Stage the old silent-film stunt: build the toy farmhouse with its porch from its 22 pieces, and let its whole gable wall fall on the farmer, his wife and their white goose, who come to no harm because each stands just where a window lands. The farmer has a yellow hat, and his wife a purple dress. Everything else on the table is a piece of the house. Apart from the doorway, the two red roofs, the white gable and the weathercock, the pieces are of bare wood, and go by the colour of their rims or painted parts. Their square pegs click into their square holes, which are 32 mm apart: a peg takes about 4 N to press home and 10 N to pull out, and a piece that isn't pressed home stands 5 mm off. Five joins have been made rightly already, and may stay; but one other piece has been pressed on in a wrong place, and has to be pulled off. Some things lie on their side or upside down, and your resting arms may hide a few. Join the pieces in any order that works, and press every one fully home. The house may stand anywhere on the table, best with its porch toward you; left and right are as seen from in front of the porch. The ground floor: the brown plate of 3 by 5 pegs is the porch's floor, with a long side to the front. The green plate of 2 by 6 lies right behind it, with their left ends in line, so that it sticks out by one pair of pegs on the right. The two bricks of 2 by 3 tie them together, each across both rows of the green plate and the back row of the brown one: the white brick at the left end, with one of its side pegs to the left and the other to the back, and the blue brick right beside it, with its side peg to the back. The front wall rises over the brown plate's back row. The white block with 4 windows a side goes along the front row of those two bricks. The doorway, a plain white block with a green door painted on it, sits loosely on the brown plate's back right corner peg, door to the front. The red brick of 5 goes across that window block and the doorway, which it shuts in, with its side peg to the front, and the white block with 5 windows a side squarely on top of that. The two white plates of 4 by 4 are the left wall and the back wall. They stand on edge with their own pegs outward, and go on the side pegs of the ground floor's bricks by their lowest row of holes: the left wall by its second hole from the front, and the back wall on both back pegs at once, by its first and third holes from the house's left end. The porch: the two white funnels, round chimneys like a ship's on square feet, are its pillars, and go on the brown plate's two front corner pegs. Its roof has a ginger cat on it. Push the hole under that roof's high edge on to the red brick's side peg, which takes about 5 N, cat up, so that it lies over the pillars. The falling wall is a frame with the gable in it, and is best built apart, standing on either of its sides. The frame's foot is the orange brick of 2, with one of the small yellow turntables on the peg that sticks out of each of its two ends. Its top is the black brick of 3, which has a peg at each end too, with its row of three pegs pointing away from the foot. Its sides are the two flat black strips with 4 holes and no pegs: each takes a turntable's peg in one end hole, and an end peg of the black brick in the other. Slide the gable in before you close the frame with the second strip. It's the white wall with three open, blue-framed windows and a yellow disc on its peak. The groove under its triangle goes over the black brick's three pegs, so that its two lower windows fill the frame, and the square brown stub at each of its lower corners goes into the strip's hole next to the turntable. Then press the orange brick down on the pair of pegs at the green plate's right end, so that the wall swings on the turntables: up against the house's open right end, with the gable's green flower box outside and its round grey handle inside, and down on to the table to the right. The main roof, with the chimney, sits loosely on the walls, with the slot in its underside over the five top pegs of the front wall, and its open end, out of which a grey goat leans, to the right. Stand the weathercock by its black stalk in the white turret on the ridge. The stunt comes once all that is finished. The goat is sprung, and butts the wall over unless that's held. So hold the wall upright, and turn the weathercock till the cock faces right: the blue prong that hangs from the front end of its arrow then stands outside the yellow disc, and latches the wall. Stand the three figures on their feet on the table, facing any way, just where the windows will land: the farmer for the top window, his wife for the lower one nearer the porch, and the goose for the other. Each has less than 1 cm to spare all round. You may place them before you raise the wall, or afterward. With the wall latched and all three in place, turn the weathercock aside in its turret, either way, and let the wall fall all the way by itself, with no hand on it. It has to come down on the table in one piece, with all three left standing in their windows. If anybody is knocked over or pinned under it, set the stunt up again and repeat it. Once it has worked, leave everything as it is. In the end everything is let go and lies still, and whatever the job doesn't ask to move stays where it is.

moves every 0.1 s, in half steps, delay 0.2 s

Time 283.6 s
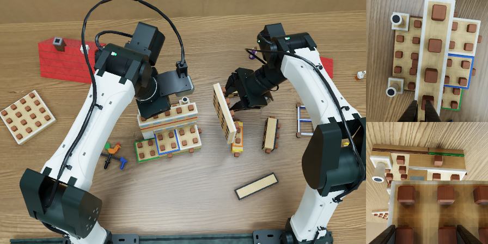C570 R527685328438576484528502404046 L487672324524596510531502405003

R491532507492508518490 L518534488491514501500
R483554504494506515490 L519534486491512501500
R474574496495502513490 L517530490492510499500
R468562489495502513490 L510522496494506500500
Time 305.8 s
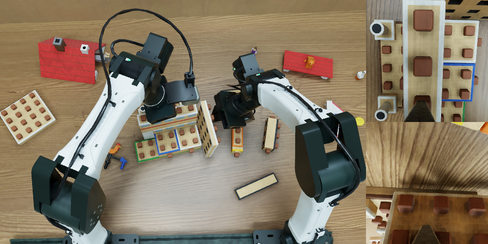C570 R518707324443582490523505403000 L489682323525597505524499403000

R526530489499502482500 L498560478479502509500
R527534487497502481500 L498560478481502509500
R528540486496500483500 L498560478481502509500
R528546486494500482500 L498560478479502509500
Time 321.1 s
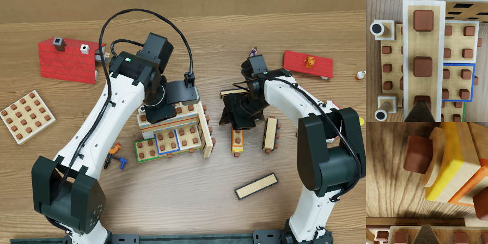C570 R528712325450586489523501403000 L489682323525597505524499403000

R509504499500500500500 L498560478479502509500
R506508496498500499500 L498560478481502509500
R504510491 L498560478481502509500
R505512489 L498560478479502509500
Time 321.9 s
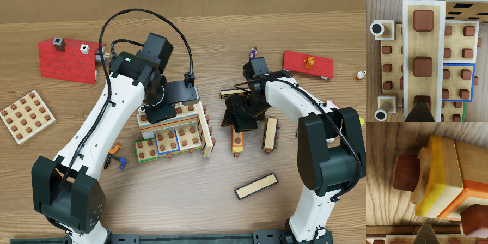C570 R529713323451587488523499403000 L489682323525597505524499403000

R504502502 L498560478481502509500
R504502502 L498560478479502509500
R504502502 L498560478479502509500
R504502502 L498560478481502509500
R504500502 L498560478481502509500
L498560478479502509500
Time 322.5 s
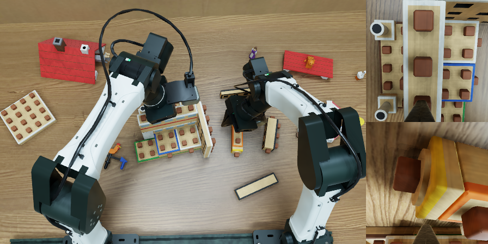C570 R529714324451587488523500403000 L489682323525597505524499403000

L498560478479502509500
L498560478481502509500
L498560478481502509500
R506466516508500501500 L498528484489502506500
R511432531516500502500 L497494492497500501500
R523414529523496501500 L498480495502500501500
R531398528533492499500 L500464500507500499500
R551402502536484491500 L501438503510500496500
R569414481537478485500 L501414507515500495500
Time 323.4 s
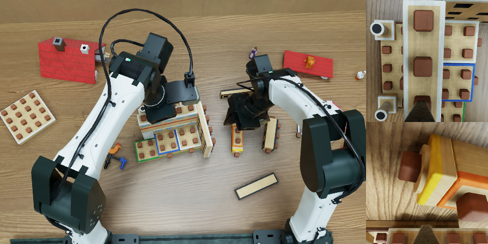C570 R531709324452587490523502403000 L489682323525597505524499403000

R590424471542472477500 L486404514520498500500
R603430465547466470500 L470408514520494504500
R609434461550460463500 L444426509517492511500
R612436456550458458500 L421438513517488516500
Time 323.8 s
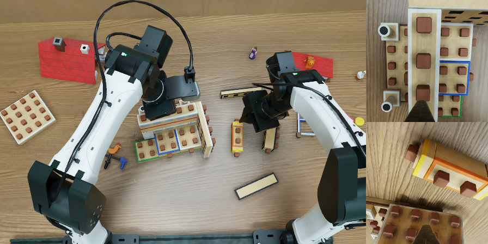C570 R542697321458591501533516407000 L489675323526596506523500403000

R611444447546456452500 L390468504512484524500
R612450440541456448500 L370492494505482530500
R609458431535454441500 L358502482503480534500
R607462426533456438500 L354504476501482535500
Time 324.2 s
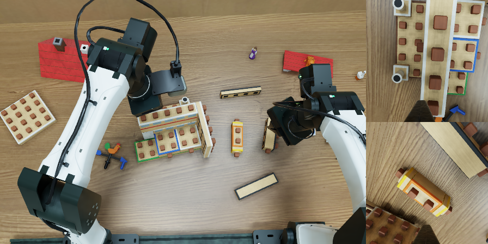C570 R559687313474595519553530421000 L478671324518598508529503404000

R603470420525456435500 L356498470502482538500
R598474415518458432500 L358492467502484538500
R584482424511462437500 L361494470502484538514
R572486432507468442500 L361494479500484537507
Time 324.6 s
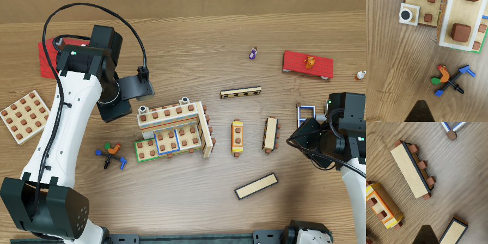C570 R574682301496594533574525438000 L457675321502600506540505408000

R554490449501476455500 L363502501496484535507
R539494460499482467500 L363510521493486536500
R522502483495488481500 L364524534490486535515
R510510498493494491500 L365526543488488534512
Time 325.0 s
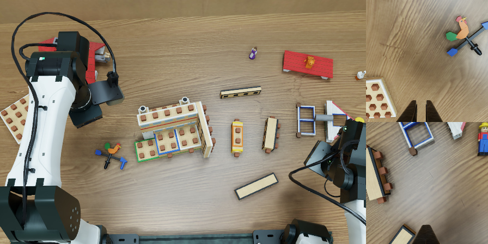C570 R584680292515591540587507450000 L436677318488599502548507413009

R506508500493498495500 L364524541489488532517
R504502500 L363522538489488532512
L361524526487488531517
R502496501 L360528517487490531512
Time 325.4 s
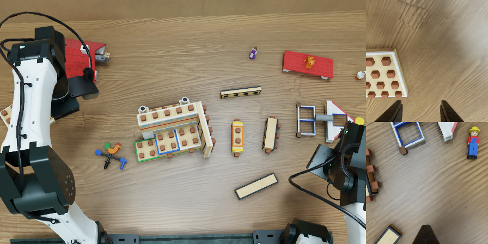C570 R586680290519591538588502453000 L417685324476597491554505416031

R502496501 L362530509486490529517
R500496500 L363530501484490528512
L374530495483492525513
L385530491486492524508
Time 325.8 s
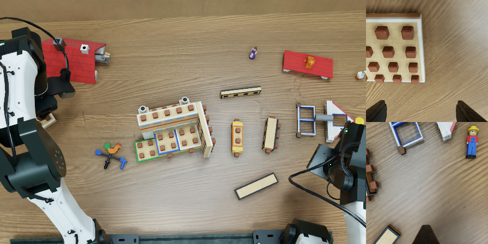C570 R586681290519591537588501453000 L397694326468593480560504420053

L406522491490496520507
R499496502 L423514492492498518500
L452510484490500513500
L474514480488500508500
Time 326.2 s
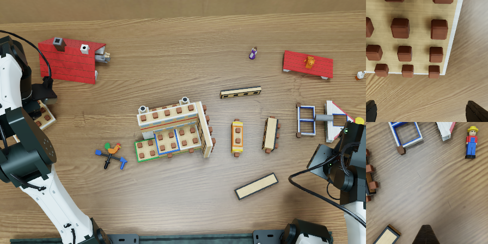C570 R587681290519591537588501453000 L382703324463589472563501423066

L487510484492500503500
L494512489496500500500
L492506492
L492502492
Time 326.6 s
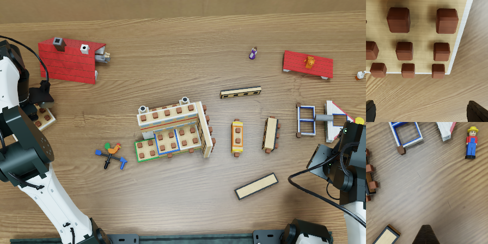C570 R586681290520591537588500453000 L379705323462588470563500422066

L492502494
L492500494
L492500494
L492500494
L492500494
L492500494
L492500494
L492500494
L493500495
L495500496
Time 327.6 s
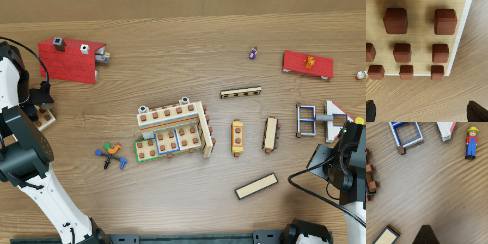C570 R586681290520591537588500453000 L379706323463588469563499422066

L496500498
L496500498
L496500498
L496500498
L496500498
L496498498
L496498498
L496498498
L496498498
L496498498
L496498498
L496498498
L496498498
L490502494498500506500
L484504491495500507500
L479518487495500507500
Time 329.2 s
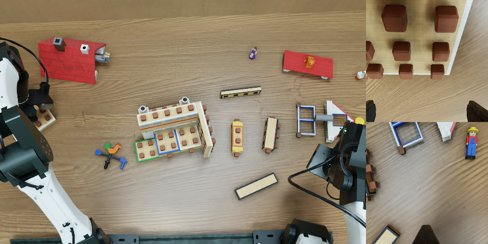C570 R586681290520591537588500453000 L378706322462587469563499422066

L480530485
L486528486
L491526485
L491522490
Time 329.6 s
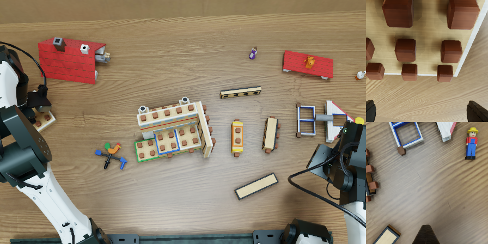C570 R586680290520591538588500453000 L375709321460586468563501423066

L491520490
L492520488
L493518491
L493518491
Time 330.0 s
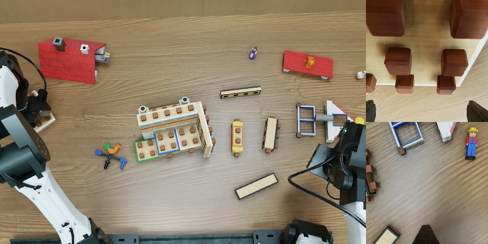C570 R586680290520591538588500453000 L374712320459585468563501423066

L496512494
L503510497500500496500
L508508501503500493500
L508508501502500494500
